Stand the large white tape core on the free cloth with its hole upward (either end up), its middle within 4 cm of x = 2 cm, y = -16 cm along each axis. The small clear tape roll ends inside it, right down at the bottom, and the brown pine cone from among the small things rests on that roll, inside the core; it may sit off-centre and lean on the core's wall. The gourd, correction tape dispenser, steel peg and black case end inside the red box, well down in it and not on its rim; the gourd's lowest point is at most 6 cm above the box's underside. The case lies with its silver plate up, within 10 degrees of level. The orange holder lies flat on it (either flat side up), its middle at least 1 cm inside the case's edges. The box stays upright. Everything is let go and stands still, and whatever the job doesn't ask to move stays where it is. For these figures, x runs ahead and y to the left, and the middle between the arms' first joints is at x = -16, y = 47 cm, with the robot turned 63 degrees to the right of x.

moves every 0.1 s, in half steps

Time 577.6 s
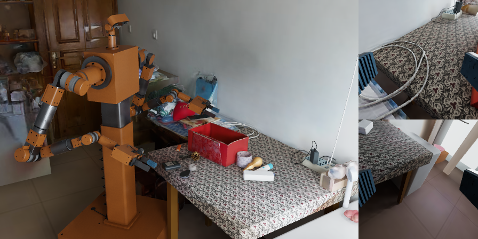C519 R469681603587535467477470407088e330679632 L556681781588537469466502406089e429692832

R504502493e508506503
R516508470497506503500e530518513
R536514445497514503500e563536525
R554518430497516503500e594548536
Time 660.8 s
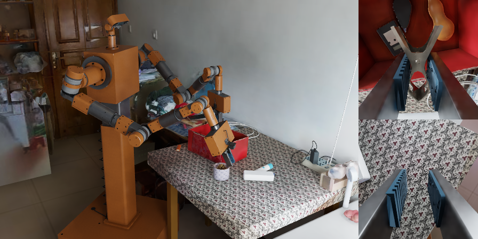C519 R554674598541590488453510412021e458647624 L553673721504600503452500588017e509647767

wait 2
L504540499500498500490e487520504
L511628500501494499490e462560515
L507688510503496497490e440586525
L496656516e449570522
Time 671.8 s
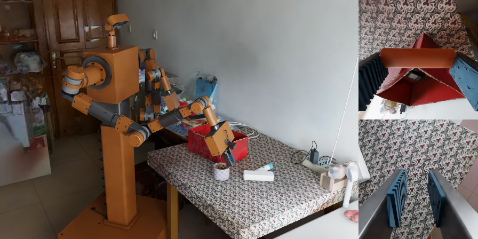C519 R554674598541590488453510412021e458647624 L499674724535592483512514598065e460678763

L500496497
hold
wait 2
L507498496501500499500e506498500
L531498483506500494500e524492496
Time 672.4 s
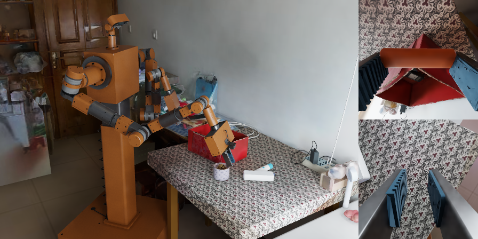C519 R554674598541590488453510412021e458647624 L500674723535592484513512598065e462677762

L562498469511500492500e547482493
L587498460514500492500e567472491
L608498456516498493500e579460489
L622498459517496494500e586450488
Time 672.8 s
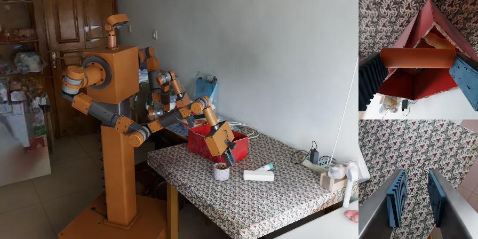C519 R554674598541590488453510412021e458647624 L520674714540592494513500599065e476670760

L629498463516496499500e588442487
L628498470513494504500e586436488
L619496478507490507500e579432489
L606494485503490509500e568434492
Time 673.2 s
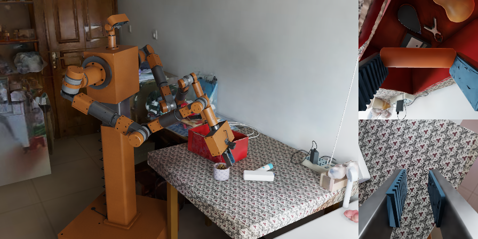C519 R554674598541590488453510412021e458647624 L546675707536593503509493599065e493657758

L585494492500492511500e555442493
L561494496499492510500e541454496
L535492496499494504500e524472499
L513494499e508490500
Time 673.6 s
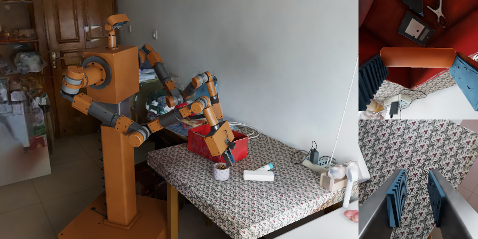C519 R554674598541590488453510412021e458647624 L557674706531595504505495600065e501649757

hold
hold
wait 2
L510532499499496501500e500510508
L530604496494486506500e498528527
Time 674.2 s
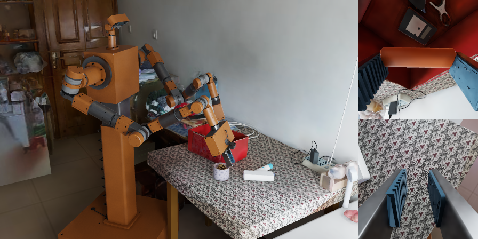C519 R554674598541590488453510412021e458647624 L560679705530595503502497600065e501649759

L538656505491478508500e498540538
L524632513493482507500e497536534
L506556511500492503500e498516516
L497512506
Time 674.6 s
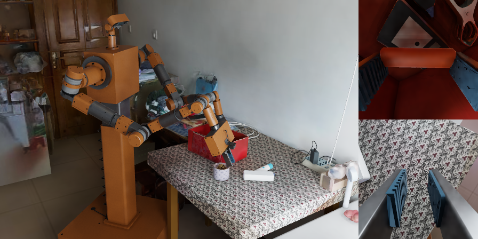C519 R554674598541590488453510412021e458647624 L563701708525597503491499600065e501655764

hold
hold
hold
L501510499
L501520499
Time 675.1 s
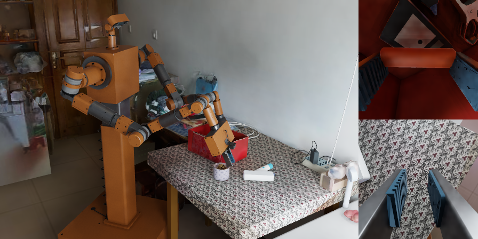C519 R554674598541590488453510412021e458647624 L564701707526597503491500600065e501655764

L500520500
L500516500
L500516500
L501514499
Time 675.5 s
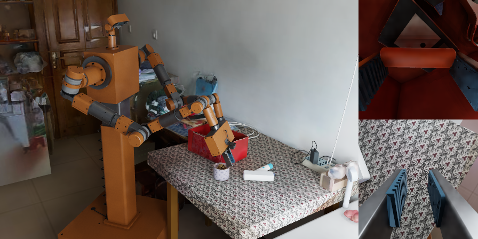C519 R554674598541590488453510412021e458647624 L564704706526596502491500600065e500656764

L501514501
L501510501
L500508500
L500508500
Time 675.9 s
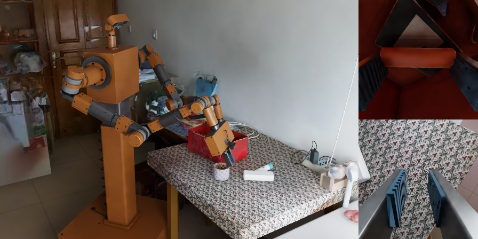C519 R554674598541590488453510412021e458647624 L564706706526596502491500600065e500656764

L500506500
L500502500500500500514
L500500500500500500513
L500500500500500500507
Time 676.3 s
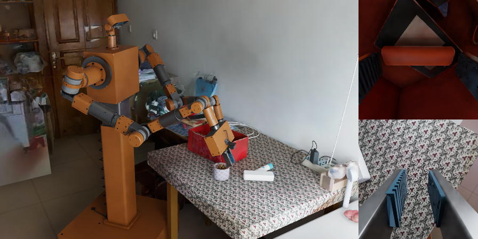C519 R554674598541590488453510412021e458647624 L564707706526596502491500600077e500656765

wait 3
L500492500
L500484500
L500480500500500500508
L500478500500500500508
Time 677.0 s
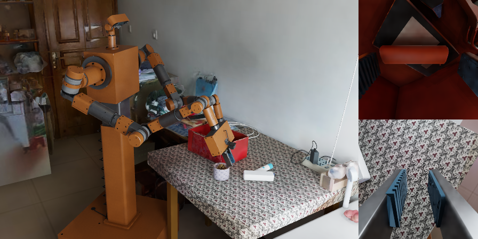C519 R554674598541590488453510412021e458647624 L564705707526597504491499600083e500656764

L500486500
hold
hold
hold
L504464484e509478486
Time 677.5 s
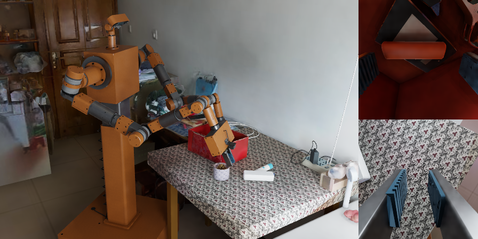C519 R554674598541590488453510412021e458647624 L564703707526597504491498600085e501653763

L506384455e523424449
L501324435e527384428
L495350443e517402444
L497432475e506456475
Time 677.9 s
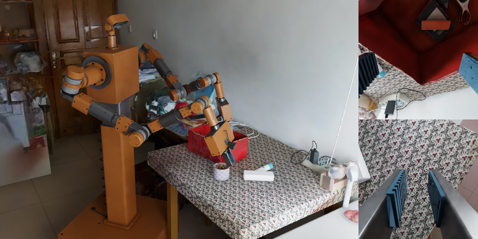C519 R554674598541590488453510412021e458647624 L564674696527596502492500600085e505636752

L499488496
hold
hold
hold
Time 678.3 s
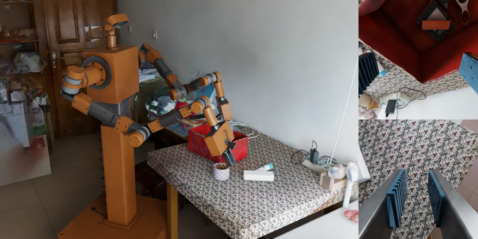C519 R554674598541590488453510412021e458647624 L564673695527596502492500600085e505635752

hold
hold
hold
hold
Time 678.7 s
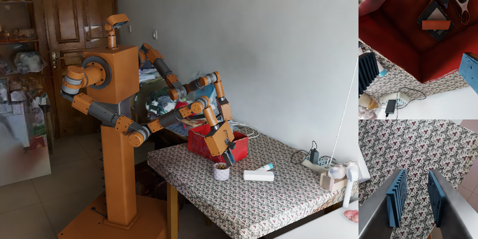C519 R554674598541590488453510412021e458647624 L564673695527596502492500600085e505635752

hold
hold
hold
hold
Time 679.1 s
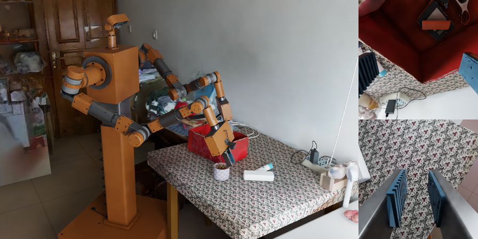C519 R554674598541590488453510412021e458647624 L564673695527596502492500600085e505635752

done
